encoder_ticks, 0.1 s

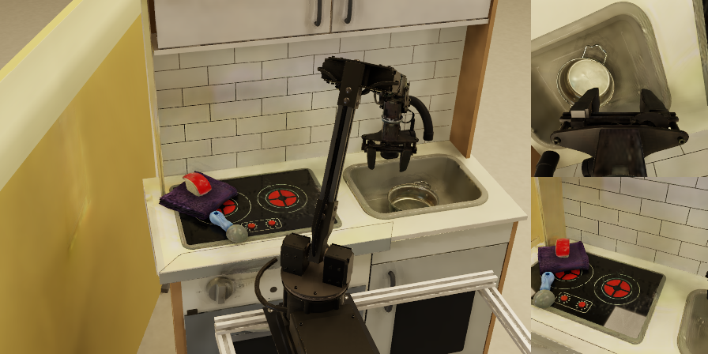R joints -36 27 -1 0 61 -16, 312 -226 58, 2 -1 -100, 34 94 0, 49. Camera -769 246 784, 82 -18 -55, -22 -98 0
1641,2359,2037,2047,2739,1862,49

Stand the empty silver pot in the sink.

1642,2356,2039,2049,2744,1859,50
